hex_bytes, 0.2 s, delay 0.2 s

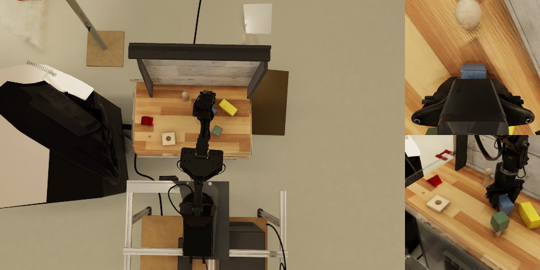R 20 1267 228, 0 100 1, 54 0 84, 38. Camera 1287, 0 99 11, 100 0 0

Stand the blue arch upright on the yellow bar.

81681C7747EC8077FF9B1
